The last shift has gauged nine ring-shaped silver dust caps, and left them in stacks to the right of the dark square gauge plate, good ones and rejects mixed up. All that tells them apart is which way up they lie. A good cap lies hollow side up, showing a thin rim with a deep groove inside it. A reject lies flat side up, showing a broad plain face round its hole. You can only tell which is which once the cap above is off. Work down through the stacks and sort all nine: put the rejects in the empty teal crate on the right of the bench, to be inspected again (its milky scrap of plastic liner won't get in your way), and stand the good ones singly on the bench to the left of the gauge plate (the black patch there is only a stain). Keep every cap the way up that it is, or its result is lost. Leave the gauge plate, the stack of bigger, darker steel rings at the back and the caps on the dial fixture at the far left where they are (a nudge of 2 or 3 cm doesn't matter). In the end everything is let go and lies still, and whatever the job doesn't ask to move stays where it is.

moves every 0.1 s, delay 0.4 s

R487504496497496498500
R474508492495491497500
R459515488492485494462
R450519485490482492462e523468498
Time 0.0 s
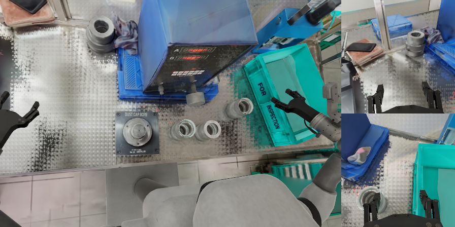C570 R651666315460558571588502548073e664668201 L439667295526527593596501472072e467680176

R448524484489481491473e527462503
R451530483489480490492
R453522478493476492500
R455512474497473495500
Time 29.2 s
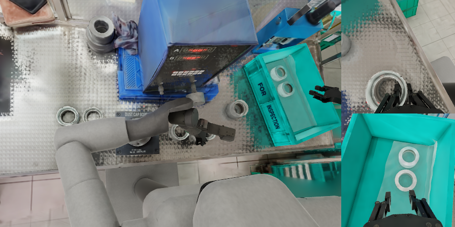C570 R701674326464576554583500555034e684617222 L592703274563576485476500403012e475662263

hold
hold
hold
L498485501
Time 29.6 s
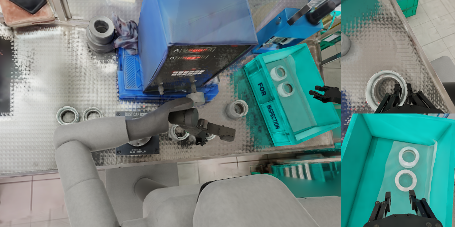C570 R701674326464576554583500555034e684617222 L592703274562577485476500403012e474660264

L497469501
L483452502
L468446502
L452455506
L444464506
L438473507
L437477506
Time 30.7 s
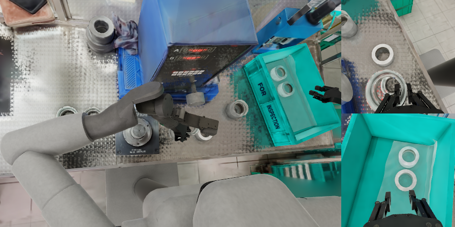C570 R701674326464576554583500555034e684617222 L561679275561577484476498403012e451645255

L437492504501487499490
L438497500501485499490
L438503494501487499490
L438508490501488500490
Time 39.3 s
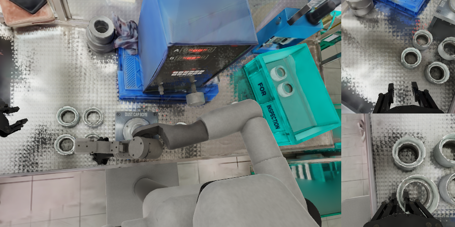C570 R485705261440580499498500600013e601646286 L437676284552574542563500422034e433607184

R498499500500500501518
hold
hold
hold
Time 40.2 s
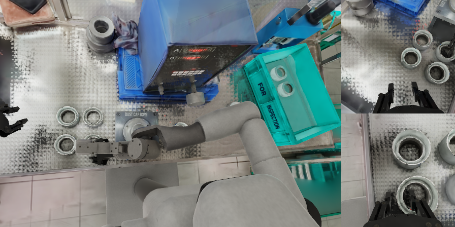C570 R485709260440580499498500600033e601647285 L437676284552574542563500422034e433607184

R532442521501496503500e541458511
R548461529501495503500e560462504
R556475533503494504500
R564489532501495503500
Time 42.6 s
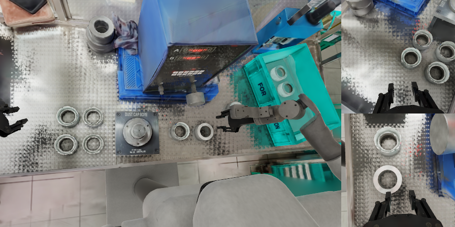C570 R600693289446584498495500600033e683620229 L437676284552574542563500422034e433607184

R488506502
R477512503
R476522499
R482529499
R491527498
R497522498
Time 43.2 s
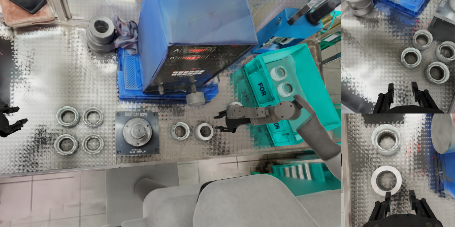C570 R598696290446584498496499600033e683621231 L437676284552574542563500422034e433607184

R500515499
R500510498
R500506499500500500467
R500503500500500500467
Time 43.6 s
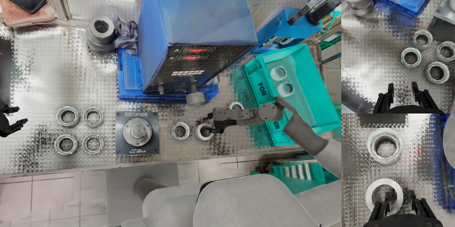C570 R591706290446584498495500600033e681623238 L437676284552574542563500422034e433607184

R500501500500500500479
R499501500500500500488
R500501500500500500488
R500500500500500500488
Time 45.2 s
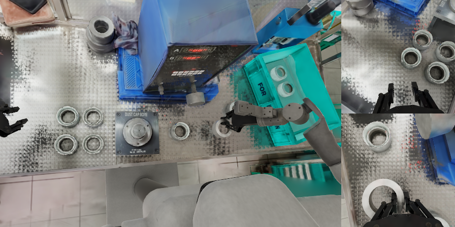C570 R607692292446584507513501599013e684619222 L437676284552574542563500422034e433607184

R557477512501520499490 L517499501501501499500
R555473512501520500490 L534498502501502498500
R554467515502519501490 L555499502501504498500
R553465516502518501490 L567501502502505498500
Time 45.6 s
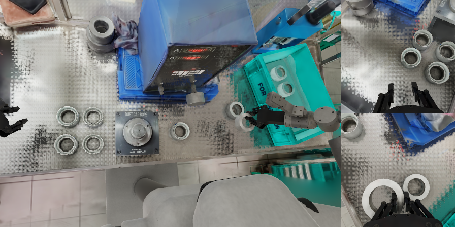C570 R630685298449584522540501591013e683616207 L437676284552574542563500422034e433607184

R556467517501516500490 L574499503502507497500e500498502
R558470519501514500490e501492509 L573498504502507497500e497503508
R557479520501511500490e503491516 L573495508502508496500
R555487518500508499490 L573492510502508496500
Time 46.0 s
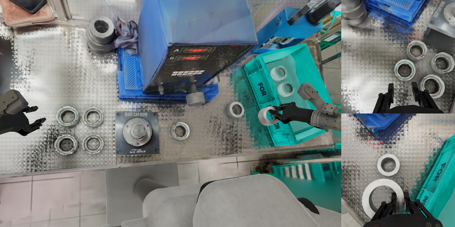C570 R655674304459584536566501575013e682613202 L456676286555572542560500420034e434606183

R546512516500506499490 L571490512502509497500
R536531514501504500490 L571490511502511497500
R524553507 L571494507502513499500
R516562505499502501490 L571498502501514502500
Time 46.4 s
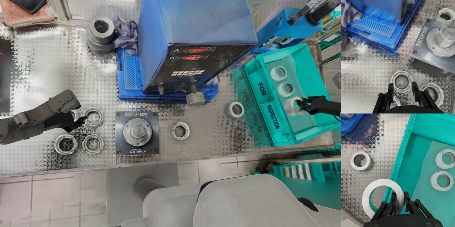C570 R676666311465584542577500564013e682612205 L481676289561569538553499416034e432609187

R507563501 L571502497500514504500
R503560500e501502518 L571504493499515504500
R501545499e501501515 L569508490499516505500e529548570
R501535497 L567511489499516506500e537538568
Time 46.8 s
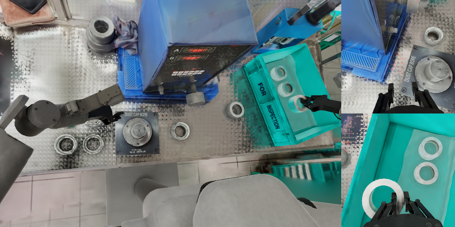C570 R690684317468584544580499560013e684614214 L512675294567569527538500408034e429627207

R501520499 L564519488499515505500
R499513500 L560528488500514506500
R499505502501501500522 L542538491499510505500
R499502502501501500522 L526542494499506503500
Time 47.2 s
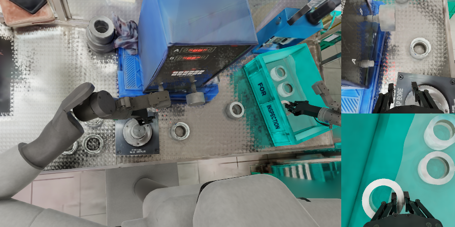C570 R691702316468584543580500560013e684615219 L536679292565575514521500402034e435644231

R499500501501500500518 L511527498
L504509497
hold
hold
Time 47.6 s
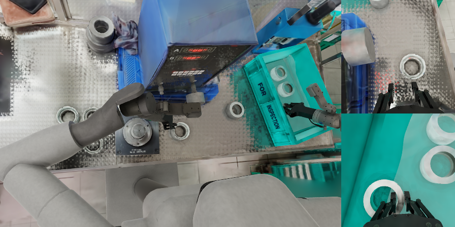C570 R691708316468584544581500559023e684616221 L556691289560580503505501400034e448652249

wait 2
R500486500 L512507500
R500474500 L524513499
R504456498502500501500 L525523495
R506447494504500502500 L520530496
R513444487506501503500 L510529497
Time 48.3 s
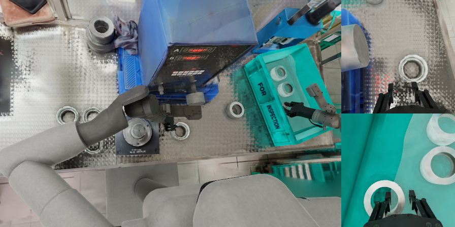C570 R691707316468584544581500559034e684616220 L558696289560580502504500400034e451654250

R515447481507501504500 L504523497
R515457483506501503500 L500515499
R512466487504500502500e495487488 L500510498e498498500
R506481495e497490496 L500506500500500500466e498496502
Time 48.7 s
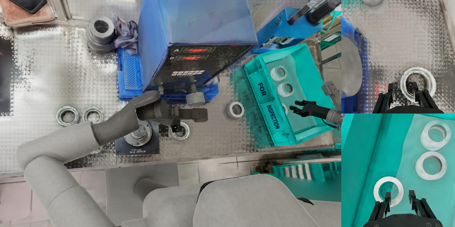C570 R693688312465581547581501559034e683612213 L567706289560580502503500400034e457660252

R504495497 L499503501501500500466
L499500501500500500479
L500500500500500500489
L500500500500500500489
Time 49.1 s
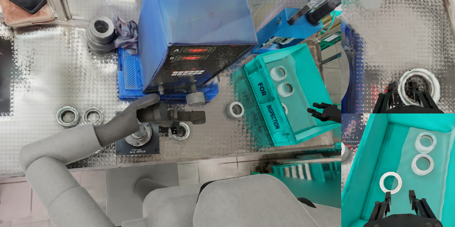C570 R697675307462577551581500559034e682608206 L568711288560580502504500400028e457661252

L500500500500500500489
L498484500
L495467500
L483448505
L469441507
L458441511502498500490
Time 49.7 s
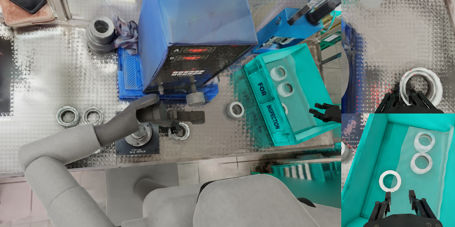C570 R698674307463577551581500559034e682607206 L567710288559580502504499400012e456659252

L454445511502498500490
L449449511502498500490
L447452511502498499490
L442461511502496500490
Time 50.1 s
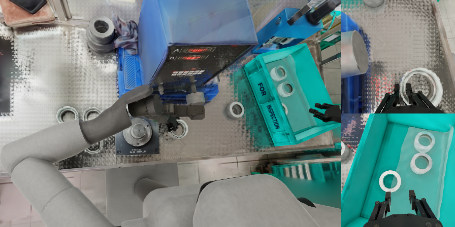C570 R698674307462577551581500559034e682607206 L558692288560580501504498400012e450651251

L437469511502494500490
L434487509502492500490
L433501507501490500490
L436520503499489500490
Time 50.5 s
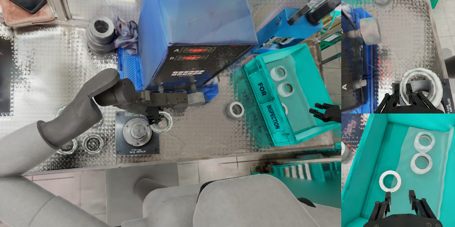C570 R698674307462577551581500559034e682607206 L537673290560580502506499400012e438637240

L440531502500488500490
L442536500499488500490
L441536499498489500490
R486499500498499498500 L438532501498489500490
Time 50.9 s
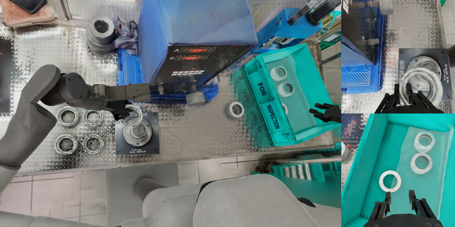C570 R698674307462577551581500559034e682607206 L511670293559580511517501401012e429630220

R471499500495497496500 L436528503499489500490
R451498501493493494500e495485495 L433520505500490500490
R440496501491492493500e496485498 L431516505499491500490
R435499501492495494500 L431514507499492500490
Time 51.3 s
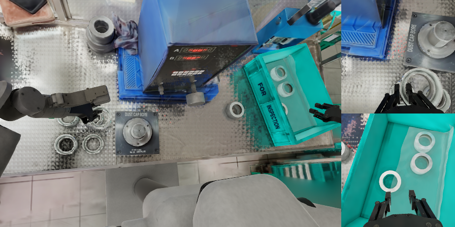C570 R697674307463578551581500559034e682606206 L487683293557580520531501405012e428624203

R435501503495497495500 L432515508500492500490
R434500497497493498500 L443524507500493500490
R433497492499489500500 L453534505499494500490
R437501488501487500500 L474535502499497500490
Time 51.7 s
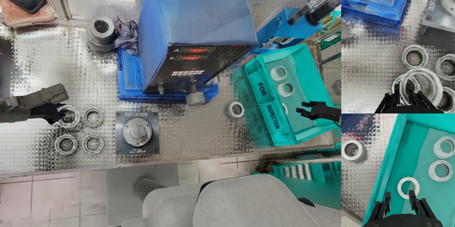C570 R677673307467585540577500564034e680602204 L460691294554580526543500410012e428621198

R440504486501486500500 L489531500
R453524488500489500500 L499522500
R463542492500491500500 L501515500
R477552492499495501500 L501507501500500500523
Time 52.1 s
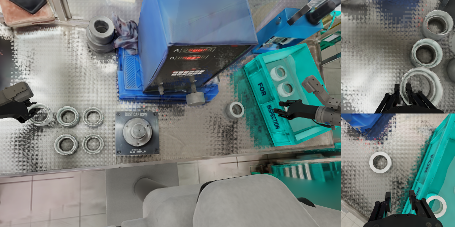C570 R648673303464588532568500574034e680602204 L437704296551580531551500414012e428624202

R488551494 L501503500500500500523
R497532496 L500501500500500500518
R499512497
R501502501
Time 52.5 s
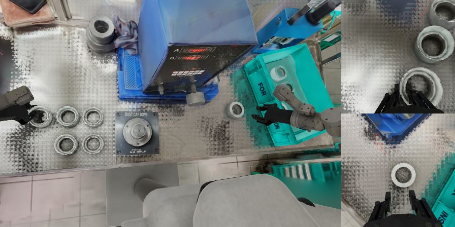C570 R634684300461587529559499581034e681604206 L437710296551580531551500414014e428626204

hold
hold
R493508507500499499500 L500483500
R484515512 L500466500
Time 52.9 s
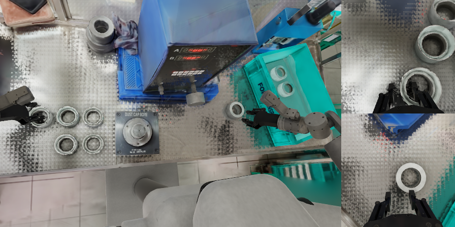C570 R632694298460587528558500582034e682606210 L437711296551580531551500414033e428626204

R482523511 L490449503502491499500
R487529509 L481444502503483498500
R493527503 L475451500503484498500
R497521500 L477461501503488498500
R500514499 L487479501502494499500
R500510499 L495492501
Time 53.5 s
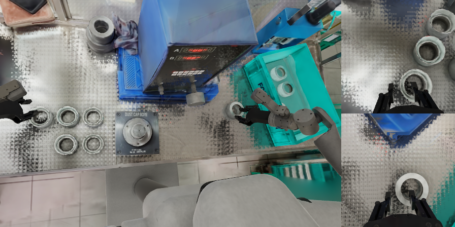C570 R627701303461588528557499582034e683610216 L435697295550579535558499419033e428623200

R500506500500500500467 L500498500
R500504500500500500467 L500498500
R500502500500500500479 L500498501
R500501499500500500488 L500498501
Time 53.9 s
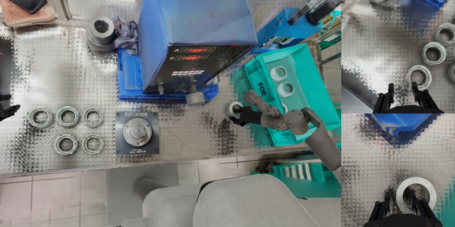C570 R626709303460588528557500582034e684614221 L428684295546577544569500428033e429618193

R500501499500500500488
R500501499500500500488
hold
R501486499
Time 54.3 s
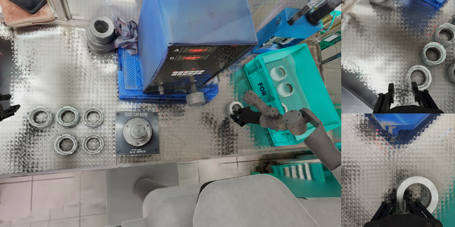C570 R626709303460587528557500582013e684614221 L428684295546577544569500428033e429618193

R501471499
R506447506501501500490
R510435508502502500490
R521432511504504500490
R528436510503505500490
R542446512503508500490
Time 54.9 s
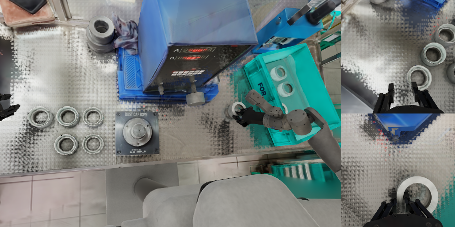C570 R626703301461588526557502582013e683612218 L428684295546577544569500428033e429618193

R550454515503509500490e495487487
R559471516503511500490e496489493
R562485516503511500490
R563499515501512501490
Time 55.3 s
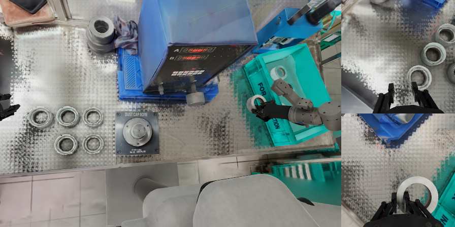C570 R635679304461588528562502579013e682607210 L428684295546577544569500428033e429618193

R562507515501512501490
R558517517502509501490
R557522519502507501490
R538529518500499501490
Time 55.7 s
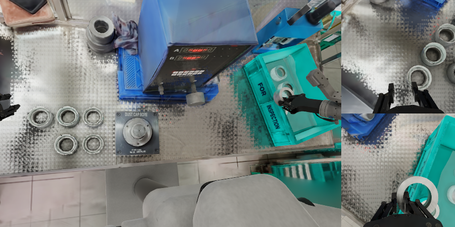C570 R658670310466587536573500569013e681604207 L428684295546577544569500428033e429618193

R520532518499491500490
R495535518499482500490
R480535518500477499490
R475536515500479500490
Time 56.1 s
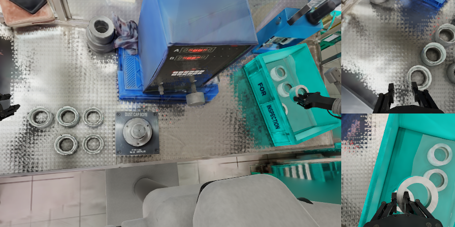C570 R681677318469586541579499561013e683608214 L428684295546577544569500428033e429618193

R479535513500483500490
R489529508500491500490
R494524505500497501490
R500516502
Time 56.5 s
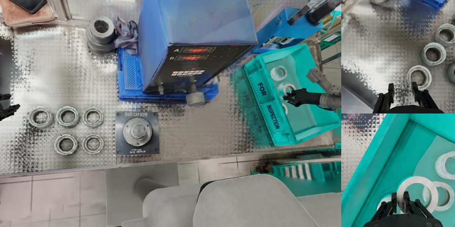C570 R679693323462587530561500580013e683619228 L428684295546577544569500428033e429618193

R499511501
R500504502501500500522
R499501502501500501522
R499499502501500501518
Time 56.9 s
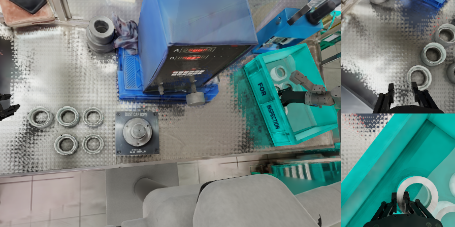C570 R675705326459588524551500586013e682627235 L428684295546577544569500428033e429618193

R499499501500500500505
R499498502
R499498502
R499498502
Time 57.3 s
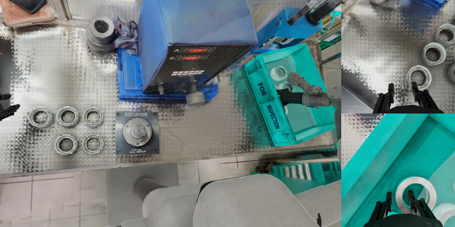C570 R675708326458588525551500586031e682628236 L428684295546577544569500428033e429618193

R500498501
R499498501
hold
hold
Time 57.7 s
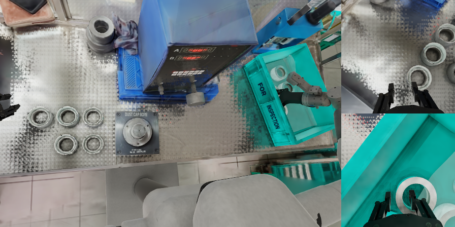C570 R675708326458588524551500586034e682628236 L428684295546577544569500428033e429618193

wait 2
R500486500
R501471500
R509460501502508501500
R515457501503515502500
R521452493504515503539
R521447487506513505539
R521456484506510505527
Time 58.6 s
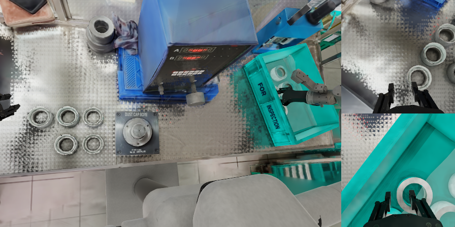C570 R674700326458587525553501585034e682625234 L428684295546577544569500428033e429618193

R518468484505507504508
R511485490502503502500
R506496496
R501502499e499495501
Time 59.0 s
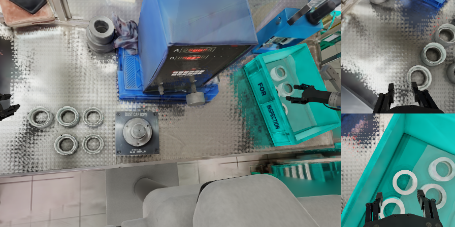C570 R681680324458582539568500573068e684615224 L428684295546577544569500428033e429618193

Re499495501
R503502499
hold
hold
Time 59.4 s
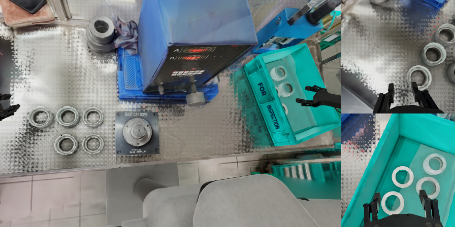C570 R685674321456579543571500570072e683611218 L428684295546577544569500428033e429618193

hold
hold
hold
hold
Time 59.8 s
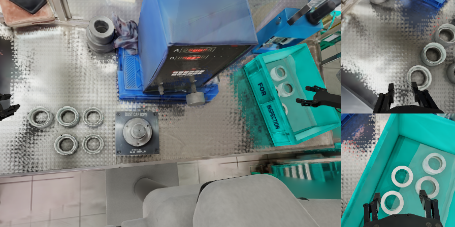C570 R685674320457579543571500570072e683610219 L428684295546577544569500428033e429618193

hold
hold
hold
hold
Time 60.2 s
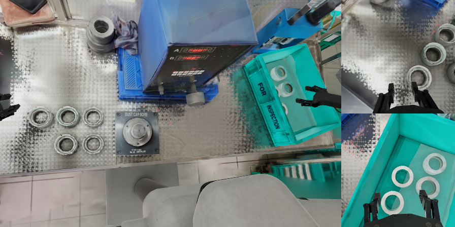C570 R685674320457579543571500570072e683610219 L428684295546577544569500428033e429618193

hold
hold
hold
hold
